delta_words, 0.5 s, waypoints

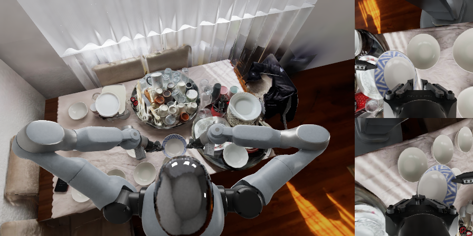R 37 1067 353, -48 87 7, -86 -49 14, 2. L -108 1071 343, 44 89 10, -87 45 -22, 18. Camera 1266, -2 89 46, 100 2 0

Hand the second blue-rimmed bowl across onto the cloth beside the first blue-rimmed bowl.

R left 1 up 1 away 1 tipaway 0 close 2 L right 1 down 1 tipaway 0 close 18
